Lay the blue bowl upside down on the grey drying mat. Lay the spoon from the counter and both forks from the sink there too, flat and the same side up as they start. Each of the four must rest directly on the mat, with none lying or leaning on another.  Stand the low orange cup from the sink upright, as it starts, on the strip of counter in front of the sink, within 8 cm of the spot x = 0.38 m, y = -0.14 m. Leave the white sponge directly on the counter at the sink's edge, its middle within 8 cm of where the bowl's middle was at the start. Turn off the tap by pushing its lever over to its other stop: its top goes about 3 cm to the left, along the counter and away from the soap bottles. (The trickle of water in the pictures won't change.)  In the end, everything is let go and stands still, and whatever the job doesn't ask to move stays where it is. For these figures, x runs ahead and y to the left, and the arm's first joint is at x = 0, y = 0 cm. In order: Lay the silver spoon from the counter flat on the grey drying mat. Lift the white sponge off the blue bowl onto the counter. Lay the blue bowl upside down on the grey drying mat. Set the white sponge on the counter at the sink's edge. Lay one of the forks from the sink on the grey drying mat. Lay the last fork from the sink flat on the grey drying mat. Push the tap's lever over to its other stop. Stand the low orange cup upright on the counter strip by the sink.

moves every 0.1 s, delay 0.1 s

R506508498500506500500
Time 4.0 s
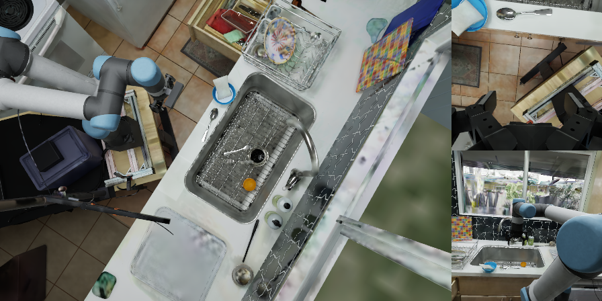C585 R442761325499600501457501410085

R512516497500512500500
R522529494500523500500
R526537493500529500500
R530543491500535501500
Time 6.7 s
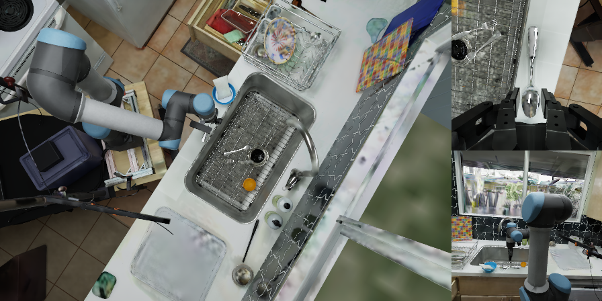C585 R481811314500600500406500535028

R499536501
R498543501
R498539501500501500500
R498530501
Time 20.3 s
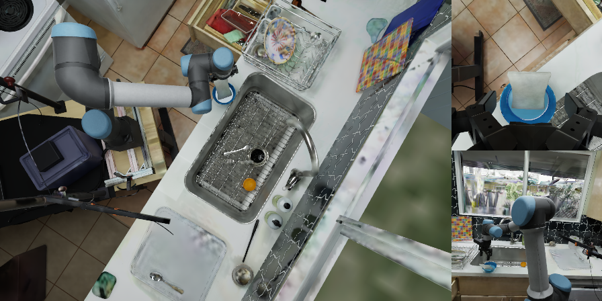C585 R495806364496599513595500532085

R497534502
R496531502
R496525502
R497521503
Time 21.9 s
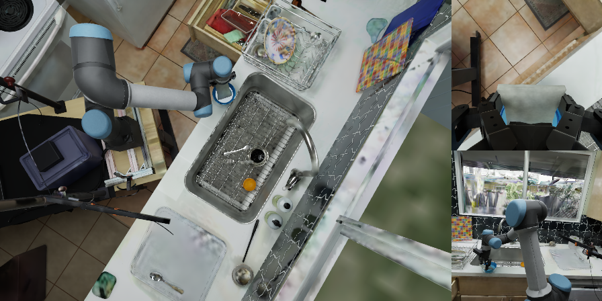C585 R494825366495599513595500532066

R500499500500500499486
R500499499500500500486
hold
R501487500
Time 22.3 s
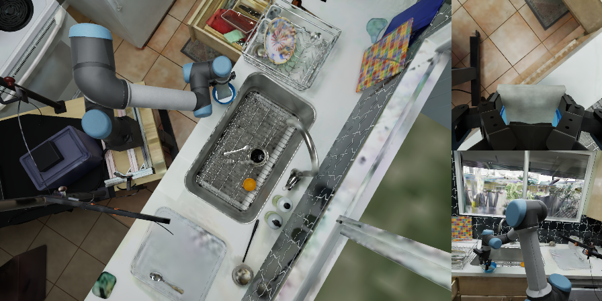C585 R494825366496599513595500532066

R501476500
R499463494498503500490
R497459489496506500490
R492473471490515500490
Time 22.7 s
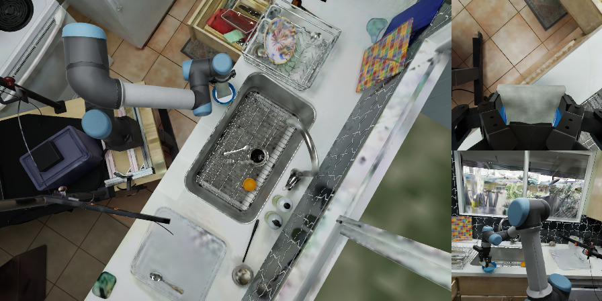C585 R493817365495599512595501530066

R488491458486522501490
R485505447483527502490
R484506448483528502490
R484507448483528502490
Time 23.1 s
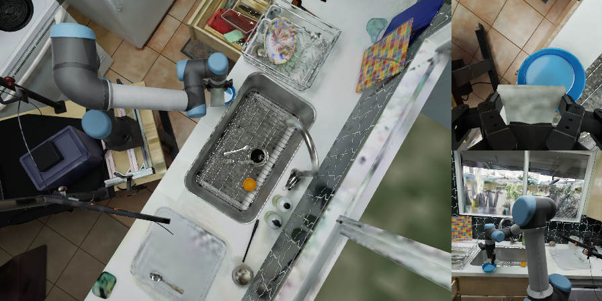C585 R489813350495600496600505503066

R483508448483528502490
R483509447483528502490
R481510447483528502490
R485525456486523501490
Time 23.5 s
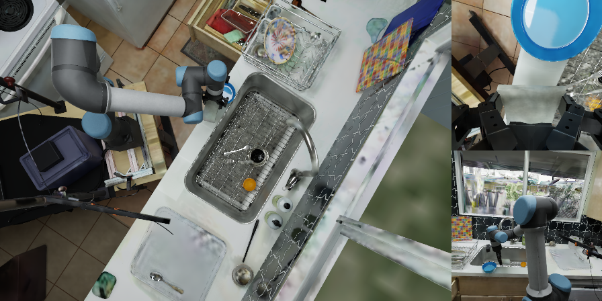C585 R484816334489597480596505471066

R488541466489517501490
R493545483494509501490
R496537492498504501490
R499525499
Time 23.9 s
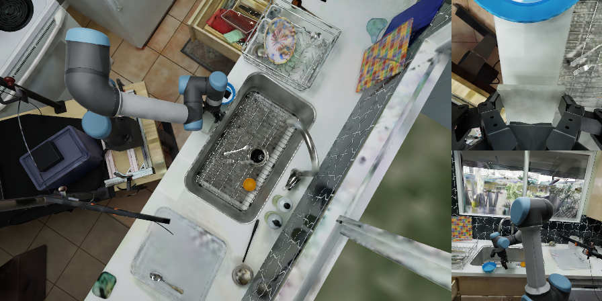C585 R480828321482593469586499449066

R499520499
R499511499
R498505499
R498501499500500500519
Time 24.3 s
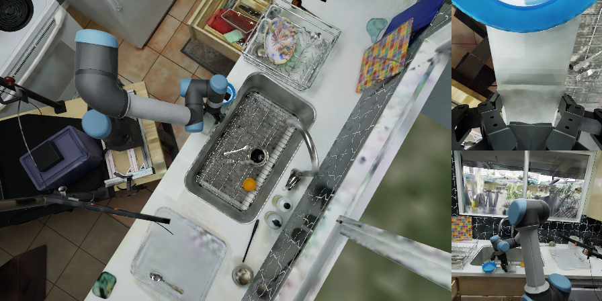C585 R480834321482594469586500449066

R498501500500500500519
R499501500500500500519
R500501499500500500510
hold
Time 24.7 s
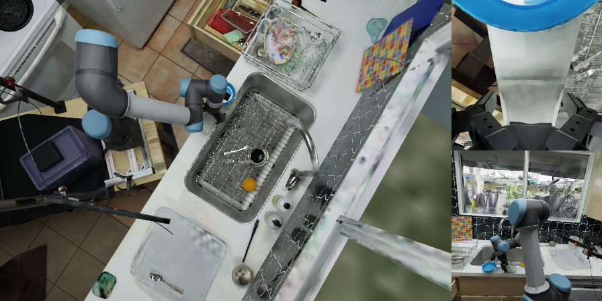C585 R480835321482594469586500449085

hold
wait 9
R500487500
R500475500
R502465505495492497500
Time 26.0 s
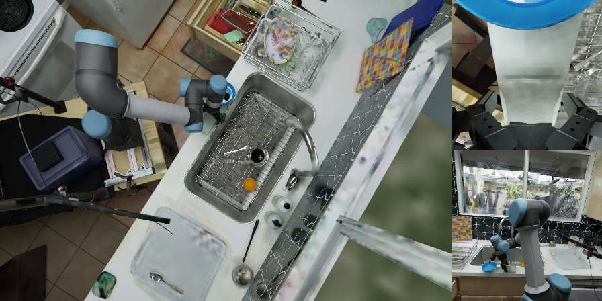C585 R480834321482593469586500449085

R504465510490485494500
R506474516486477491500
R506484518484474490500
R506491519483472489500
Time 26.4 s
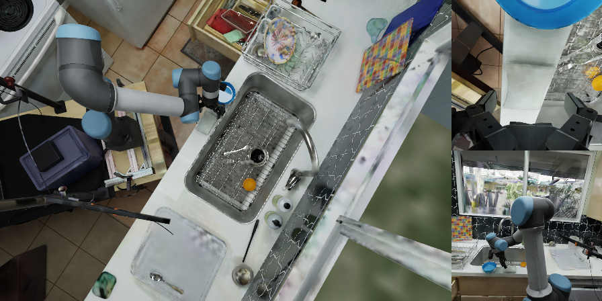C585 R481823324496590456594488467085

R505491519483471489500
R505492519483472490460
R504493519483472490460
R505493519483472490461
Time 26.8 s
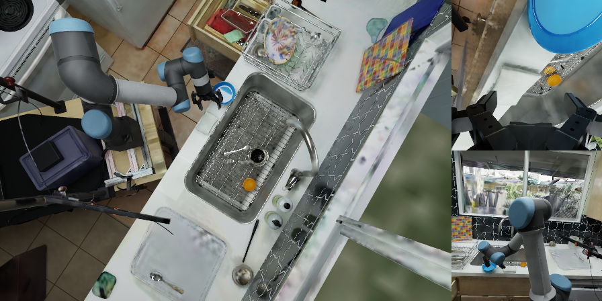C585 R483820330527577442596472506075

R505493519483471490478
R505493520483472490494
R504493521483472490500
R503494520485474491500
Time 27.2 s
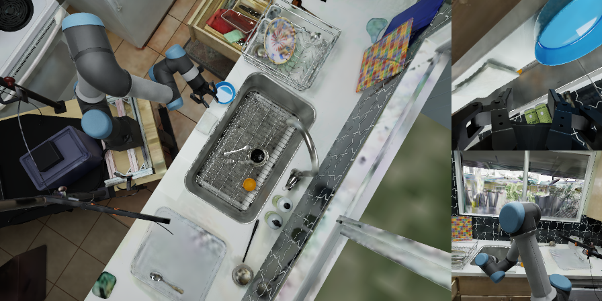C585 R485817337557558442582465545045

R503494518486476492500
R503496513490484494500
R502497510493489496500
R501499506497495498500
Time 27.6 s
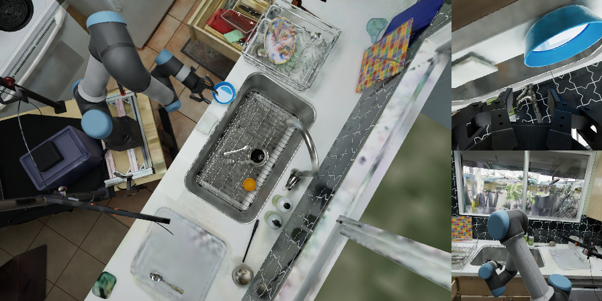C585 R486815342576543452563467570045

R500499504499497499500
R500500502
R501500502
R501499502
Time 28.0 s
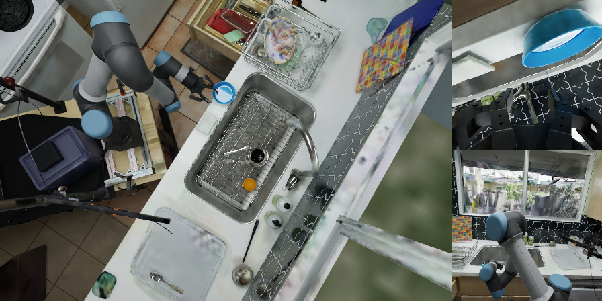C585 R486815343578542453561467573045

R501499502
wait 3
R507507498
R514515495
R515521494
R512521495
R506520497
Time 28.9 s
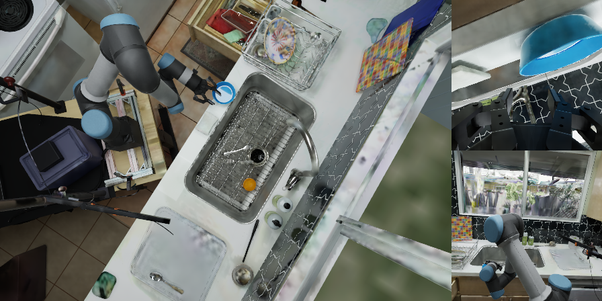C585 R490820342578541454560467573045

R503520498
R501519499
R501517499
R501510499
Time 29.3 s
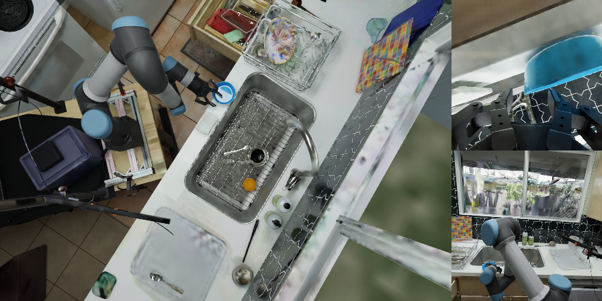C585 R491827342578541454560467573045

R500505499
hold
hold
R500501499499500500460
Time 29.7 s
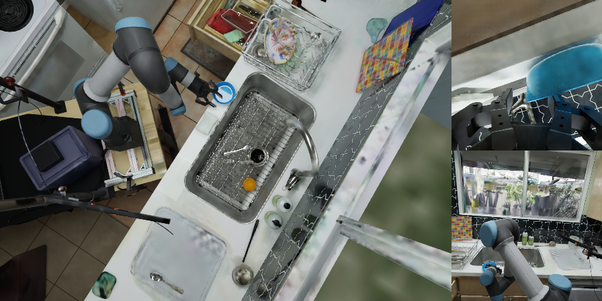C585 R491828342578541454560467573045

R500501499499500500460
R500500499500500500460
R500500499500500500472
R500500499500500500488
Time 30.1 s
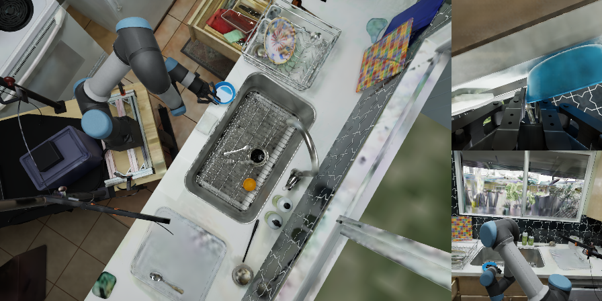C585 R491829342578541454560467573009

R500500499500500500493
R500500500500500500493
R500500500500500500493
hold
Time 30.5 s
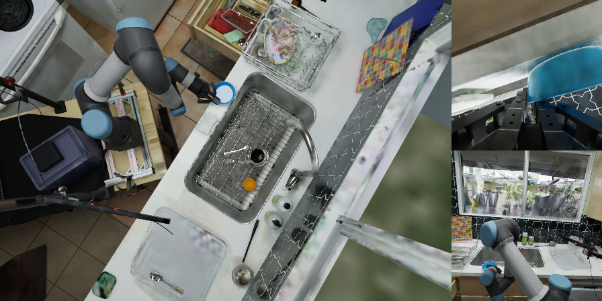C585 R491829342578541454560467573007

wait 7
R500487498
R500474497501501501493
R499464475508507503493
R499464455515512505493
R498468434521517507493
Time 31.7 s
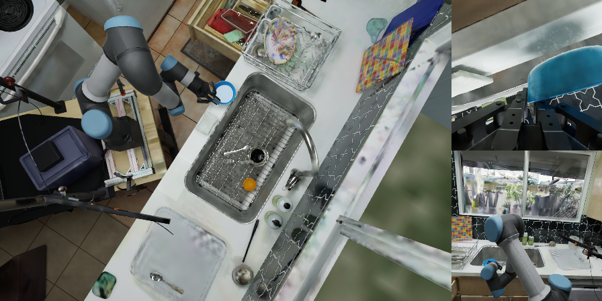C585 R491820337575546453564465568007

R499472430522517508493
R498475426522518508493
R498475427522518507493
R498476427522518507493
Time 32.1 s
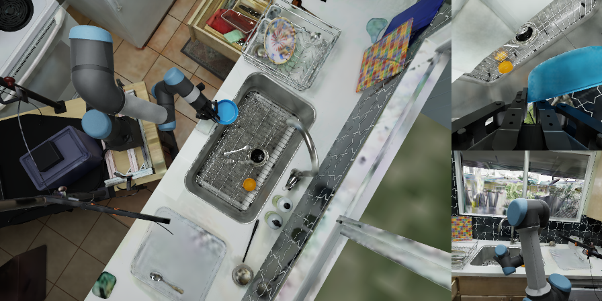C585 R491810312559566453580458542007

R498476427522517507493
R498475427521516507493
R498474426520516507493
R498474427519516507493
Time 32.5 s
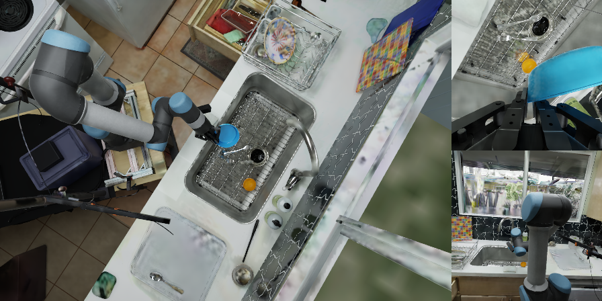C585 R490802285542583463591459512007

R498475426519516507493
R498475427518515506493
R498475426518515506493
R497475426518515506493
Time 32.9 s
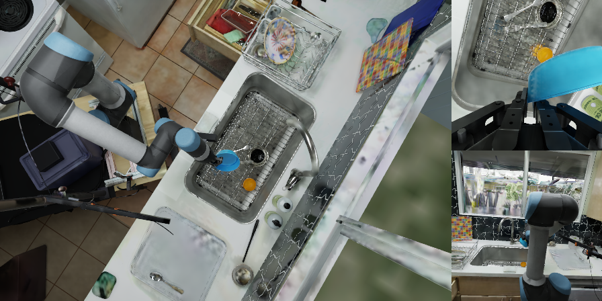C585 R490793259528593477594469485007

R497476426518515506493
R495478426519514505493
R494479426519514504493
R491482426522515502493
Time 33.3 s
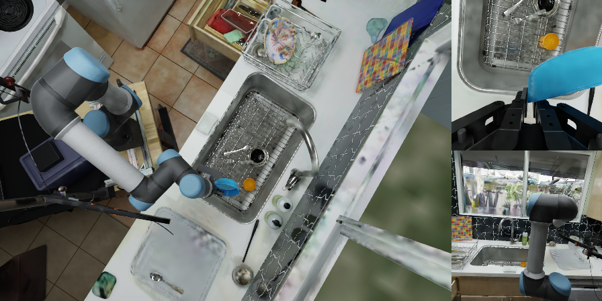C585 R489785232518598496591482462007

R489484426523516501493
R482491430526516497493
R477497435528516494493
R469509452529516488493
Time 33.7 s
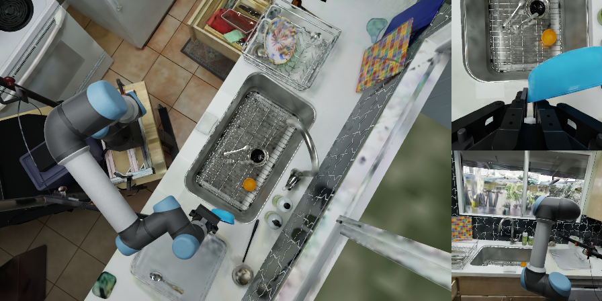C585 R484780207519596522581497442007

R465517466528515484493
R458528482527515482493
R454534488528515482493
R449540494528515482493
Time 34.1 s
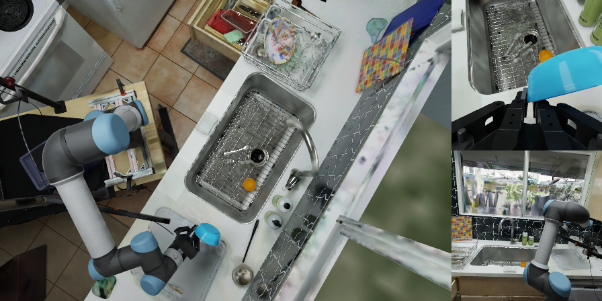C585 R471787195542577548569507428007

R447542497528515482493
R445545500527514482493
R444546502528514482493
R445546504526514483493
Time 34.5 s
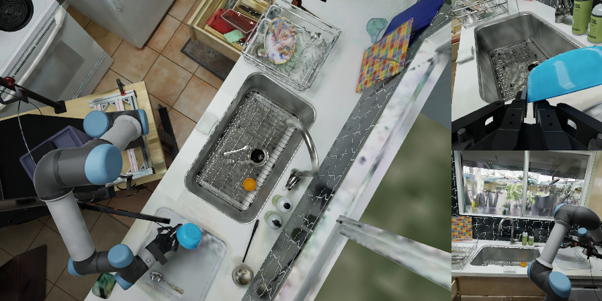C585 R452802193566545560558520421007

R447544505525513484493
R461537504518510489493
R473530503513507492493
R487523502506503496493
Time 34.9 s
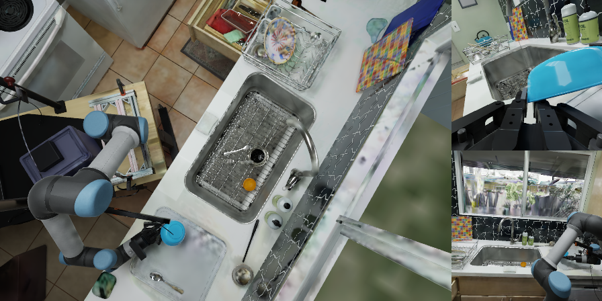C585 R434816194580516557550533420007

R492522502504502497493
R498519501
R499518500
R499511500
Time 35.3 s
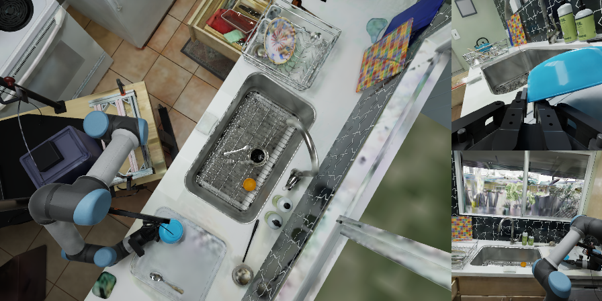C585 R432824195582511556549535421007

R499505500
hold
hold
R500501500500500500517
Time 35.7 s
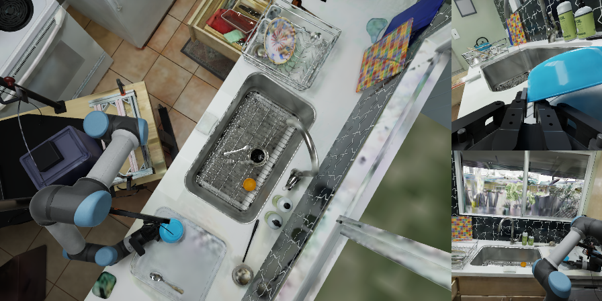C585 R432825195582511556549536421007

R500500500500500500517
R500500500500500500517
R500500500500500500507
hold
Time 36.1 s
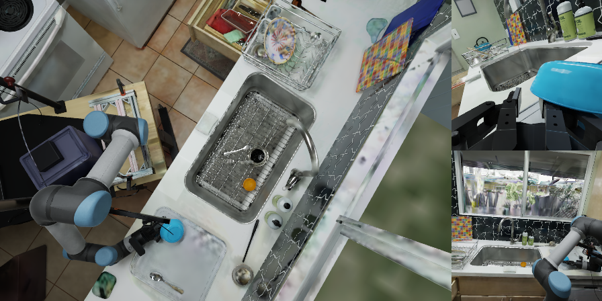C585 R432825195582511556549536421024

hold
hold
hold
hold
